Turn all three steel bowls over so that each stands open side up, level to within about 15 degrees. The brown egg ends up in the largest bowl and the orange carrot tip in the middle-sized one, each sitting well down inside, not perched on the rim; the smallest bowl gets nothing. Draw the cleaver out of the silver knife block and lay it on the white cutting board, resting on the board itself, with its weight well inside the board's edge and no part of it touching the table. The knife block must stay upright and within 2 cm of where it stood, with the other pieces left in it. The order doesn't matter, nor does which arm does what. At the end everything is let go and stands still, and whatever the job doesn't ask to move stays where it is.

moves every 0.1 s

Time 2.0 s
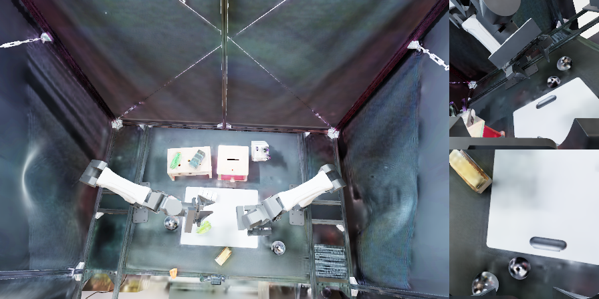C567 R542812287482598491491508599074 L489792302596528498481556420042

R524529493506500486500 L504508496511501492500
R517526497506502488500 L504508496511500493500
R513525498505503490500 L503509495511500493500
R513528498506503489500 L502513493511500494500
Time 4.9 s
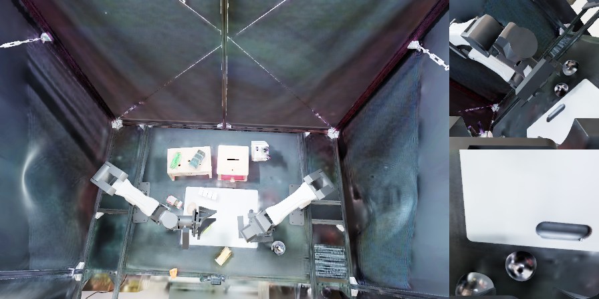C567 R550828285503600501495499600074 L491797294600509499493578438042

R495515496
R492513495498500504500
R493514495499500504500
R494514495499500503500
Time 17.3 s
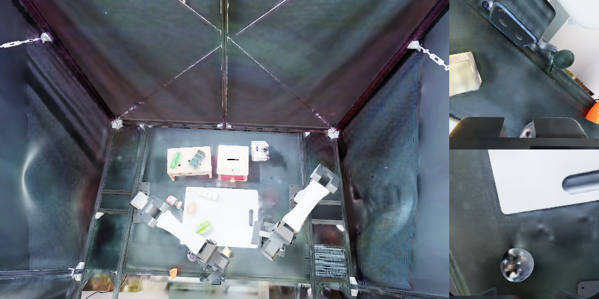C567 R561822268495600496522505597072 L469832259483597482423476441003

R501501490501504496500 L490509500499499507497
R501502489501504496500 L491511500500499507497
R501502489501504497500 L492513500499499507497
R501501488501503497500 L492512500499499506497
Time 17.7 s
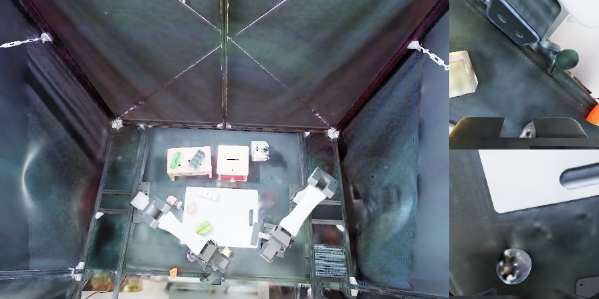C567 R562824268500600502523498597072 L468834259480597483424474441003

R500498488499503499500 L493509500499499505497
R498496489498503500500 L494507500499499504497
R498495490497503501500 L493506500499499504497
R498495490497503501500 L493506500499499505497
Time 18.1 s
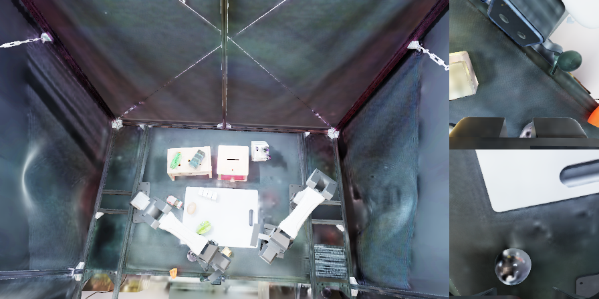C567 R562825268501600503524496597072 L468834259480597483424474440003

R498495489497502501500 L493506500499499505497
R498496490497502501500 L493506501499500505497
R499498494 L493505501499500504497
R499500497 L494504501
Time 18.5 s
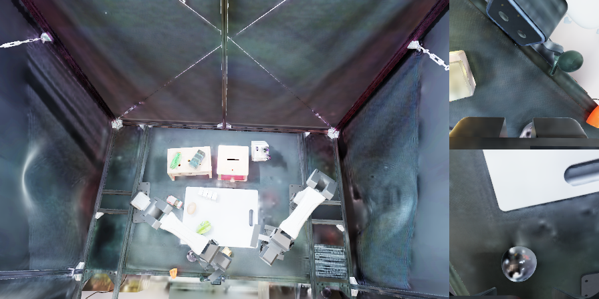C567 R562823266500600501526499597072 L467835259478596481426471440003

L495503501
L497502501
L498502501
L498502502
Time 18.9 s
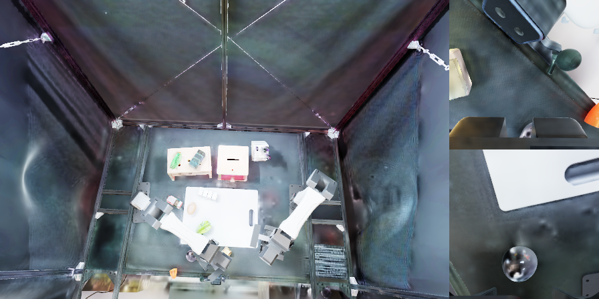C567 R562824265500600501526499596072 L466835259477595480426469440003

L499502502
L499502502
L500502501
L500501501
R499509498 L500501501502501499523
R498519495 L500501502502500499523
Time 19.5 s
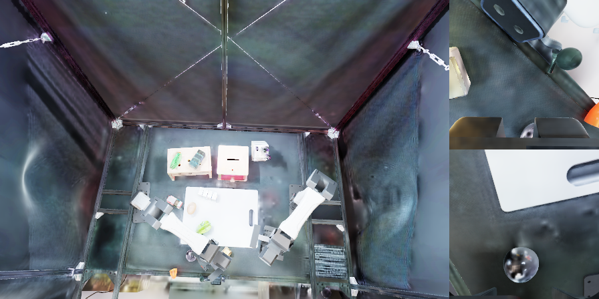C567 R561824264500600500526500596072 L466836259476595481426469440016

R499529495 L501501502501500499520
R501536499 L503498500
R502527501 L504497498
R501521500 L504488498
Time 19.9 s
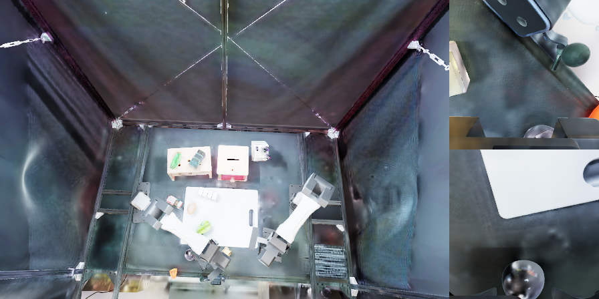C567 R561833264501600501526498597072 L465837260475595482426470439026

R500517499 L505482499
R501516501 L505479499
R503513503 L505477499
R503508503 L503477501
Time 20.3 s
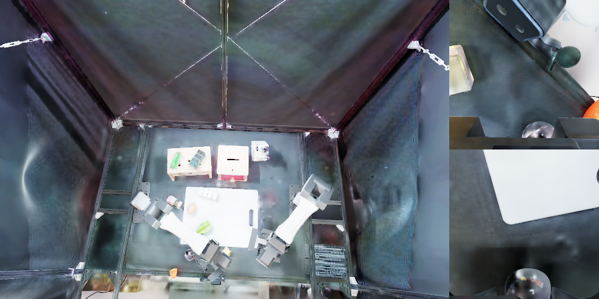C567 R560836263499600500526500597072 L466834259476595482426470440026

R503505504 L502478502
R504505505 L502479502
R505505506 L503479502
R505504505 L503478502
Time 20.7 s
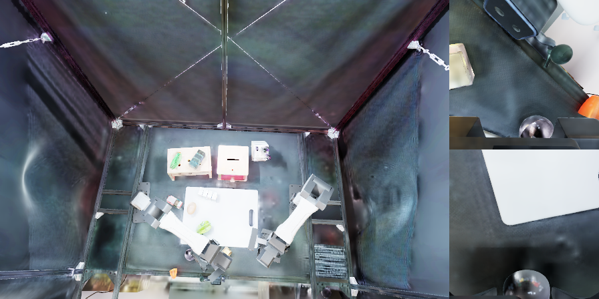C567 R560837263500600500526500597072 L466831260475595483426470440026

R503502503 L504478502
L503481503
L503483502
L503486502
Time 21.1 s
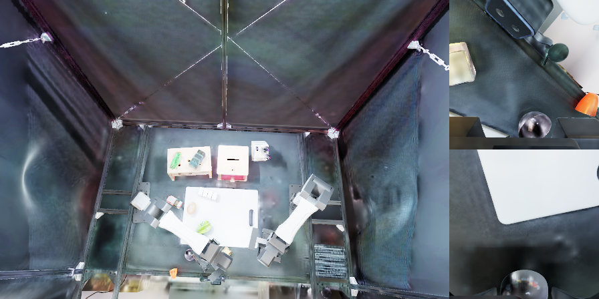C567 R561837263500600501526499597072 L466829260475595483426470439026

L503486501
L504486501
L504486500498500498500
L504487500498500497500
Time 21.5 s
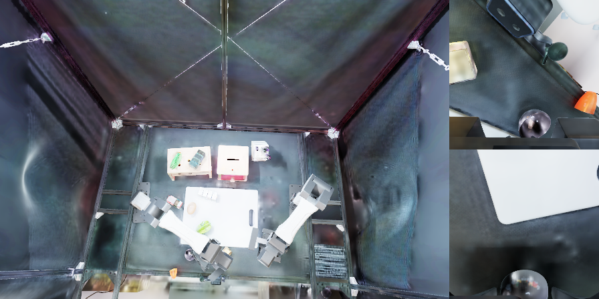C567 R561837263500600501526499597072 L467828260475595483426470439026

L503490500
L500493500
L500497500
hold
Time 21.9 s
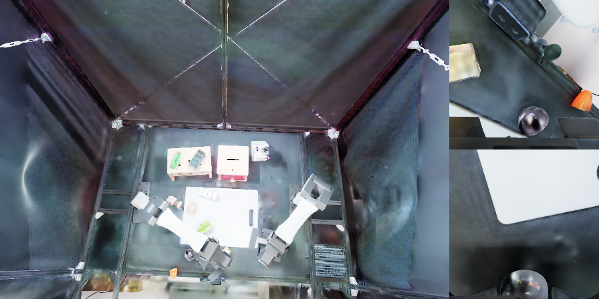C567 R561837263500600501526499597072 L468825260477596482426471440026

hold
hold
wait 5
R500500501500500499473 L502499503500501496500
R500500501500500500473 L504497505499502491500
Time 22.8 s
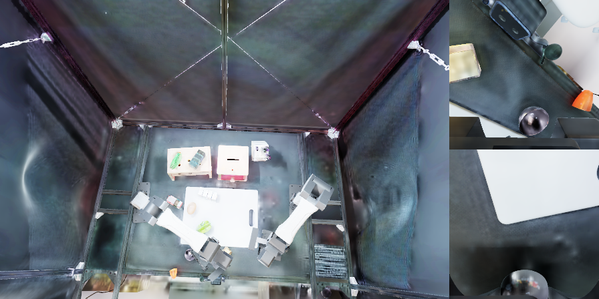C567 R561837263500600501526499597060 L467825261478596482425471440026

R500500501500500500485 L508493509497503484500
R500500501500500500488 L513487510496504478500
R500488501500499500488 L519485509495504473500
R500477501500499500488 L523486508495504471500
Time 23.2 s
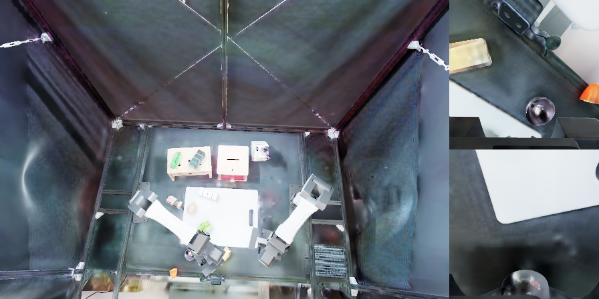C567 R562837264501600502526498596059 L468821265495598479419484444026

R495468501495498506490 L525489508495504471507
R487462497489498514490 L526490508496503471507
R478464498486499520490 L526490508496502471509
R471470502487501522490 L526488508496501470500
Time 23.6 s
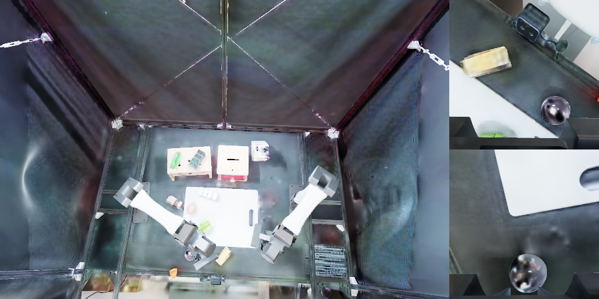C567 R560826264490599490525512596042 L472818269520595475415504447036

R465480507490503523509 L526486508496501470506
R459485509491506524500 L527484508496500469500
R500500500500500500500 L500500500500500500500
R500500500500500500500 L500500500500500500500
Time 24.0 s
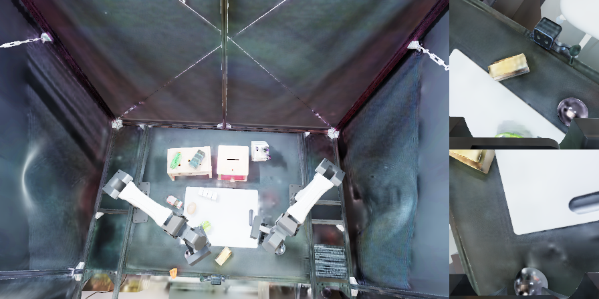C567 R554823266477596485527521594045 L475815272538589473417519447040

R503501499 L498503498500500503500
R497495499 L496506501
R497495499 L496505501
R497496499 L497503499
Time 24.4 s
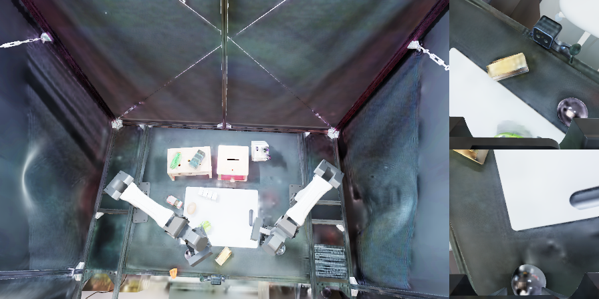C567 R555824266479597486526520595045 L475815272536589474417518448040

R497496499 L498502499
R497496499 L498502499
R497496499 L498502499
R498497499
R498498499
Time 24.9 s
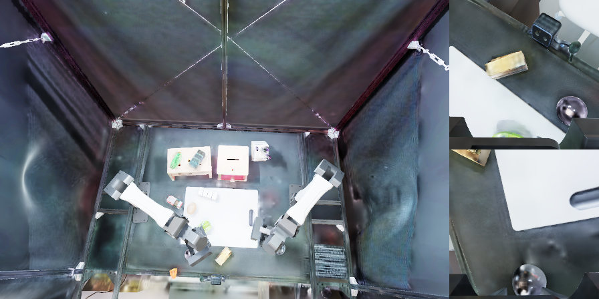C567 R555823266478596485526521594045 L474816272536590474417518448040

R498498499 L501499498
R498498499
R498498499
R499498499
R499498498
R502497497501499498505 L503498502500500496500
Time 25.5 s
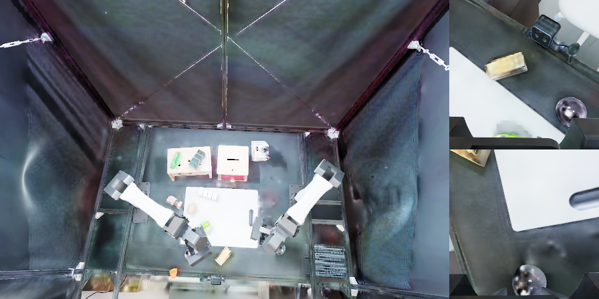C567 R555823266478596485526521594046 L474816272536589473417518447040

R505496496503499496505 L506495504499500491500
R508496496505498493516 L509492508499499484500
R511499498507498491512 L513488510498499479500
R515501499507498489517 L519486511499498475500
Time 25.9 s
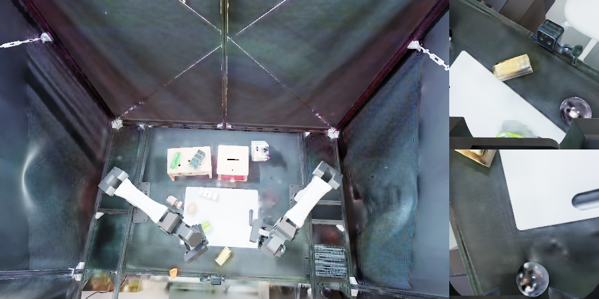C567 R554821265481597488526517595066 L474814274547583470420526446040

R517501499507498488510 L523484510499497473500
R518501499507498488506 L525483510499496472506
R517502499508498488500 L524482510498496472506
R515507499508499488500 L524481510498495471506
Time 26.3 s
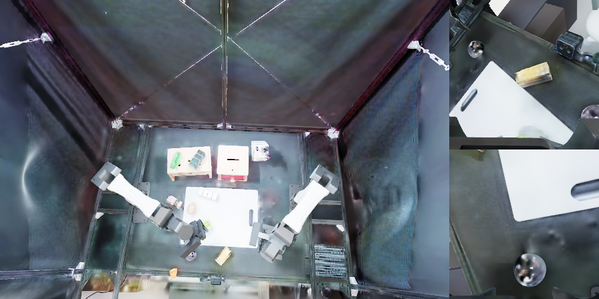C567 R557820264490599493526509596074 L478812277567568469430542442047

R513511500508500488500 L524479510498495471500
R511510501506501491500 L524478510498493471500
R509507501503501494500 L523476511498493471500
R507503500501500496500 L522475511498492471500
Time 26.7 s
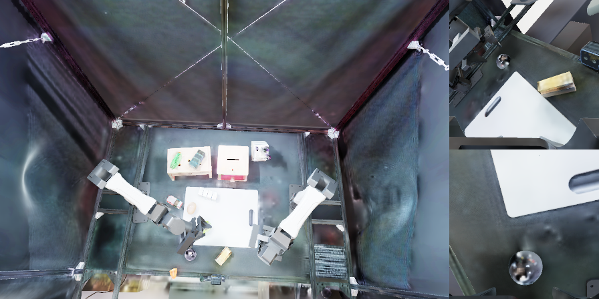C567 R559822264496600498526503596074 L483809280583548472446556438047

R506502499501500497500 L520474511498492471500
R505502499 L517477508499493478500
R505502499 L515477507499493480500
R504503499 L513478506498493481500
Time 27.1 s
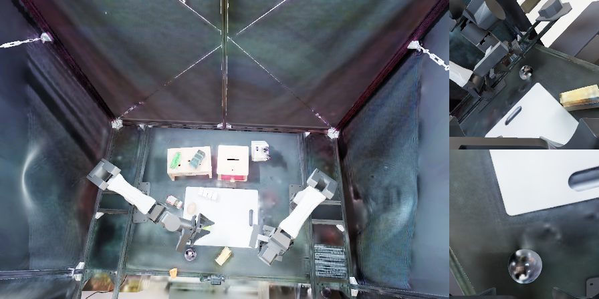C567 R560823264498600499527502596074 L487803283593529476463564433047

R503502499 L511485508499493483500
R501501499 L508493507500494488500
L508494506501494490500
L508494506500494489500
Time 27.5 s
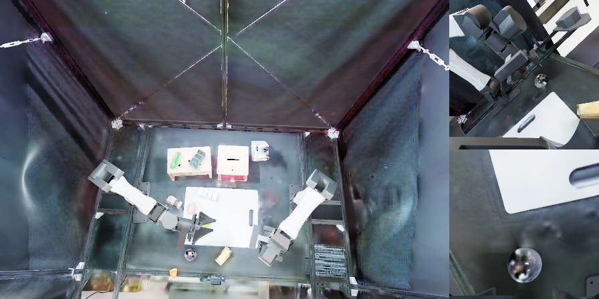C567 R560823264499600499527501596074 L490800285597515480475566429047

L507495507500493489500
L505498507500494491500
L504498505501495494500
L503497503501497496500
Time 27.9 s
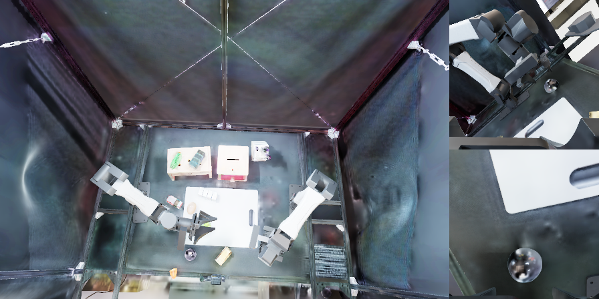C567 R560823264499600499527501596074 L491798286598507484483567427047

L502500502502498498500
L501504501503498500500
L500507501503499501500
L500508501503499502500
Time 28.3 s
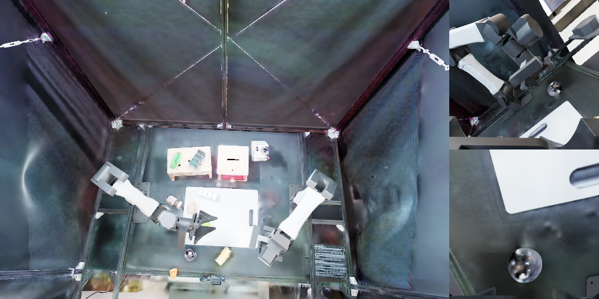C567 R560823264499600499527501596074 L491797286599504485486567427047

L500508501503499502500
L500506501
L499504500
L499502499
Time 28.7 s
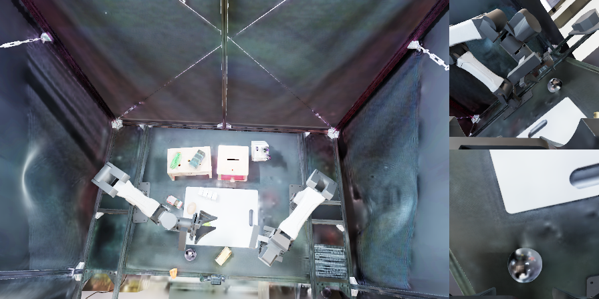C567 R560823264499600499527501596074 L492798287599506486486568428047

hold
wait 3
R501510499
R501519499
R501520499
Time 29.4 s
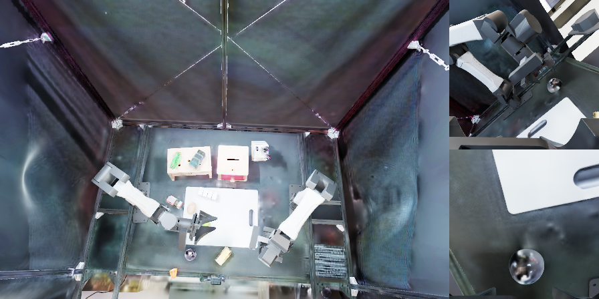C567 R560825263499600499526501597074 L491798286599506486485568428047

R502524501
R501522500
R500522500
R500520500
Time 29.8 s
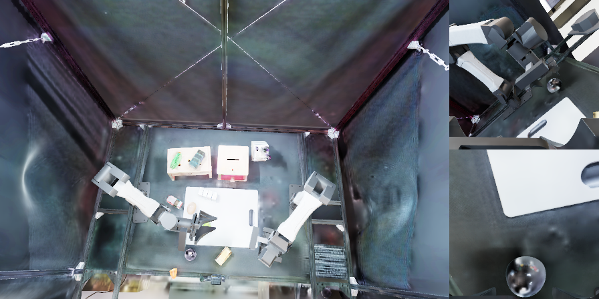C567 R561830263499600500526500597074 L491798286599506486485568428047

R500516500
R500514500
R500513501
R501514502
